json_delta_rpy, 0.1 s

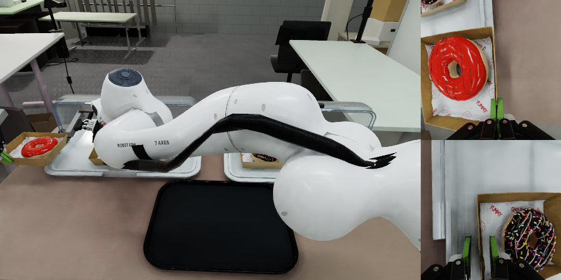R 539 303 36, 27 38 -89, 96 -1 29, 23. L 462 551 94, 28 -28 -92, -96 1 -29, 3. Camera -83 -5 546, 82 1 -57, 2 -100 1

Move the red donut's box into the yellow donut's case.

{"right": {"position": {"x": -4.7, "y": -2.2, "z": 13.4}}, "left": {"position": {"x": -0.2, "y": -8.9, "z": -0.1}, "grip": 0.00}}
